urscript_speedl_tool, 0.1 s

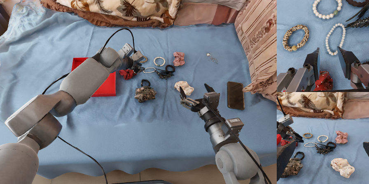R 234 566 326, -17 29 94, 98 0 18, 100. L 55 778 556, 50 76 41, 58 5 -81, 27. Camera 820, 4 89 46, 100 -4 0

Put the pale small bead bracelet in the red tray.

speedl(in_tool([0.000, 0.000, 0.000, 0.00, 0.00, 0.00]), a=5) # right
rq_move(0) # right
speedl(in_tool([-0.005, 0.007, 0.016, 0.00, 0.00, 0.00]), a=5) # left
rq_move(186) # left
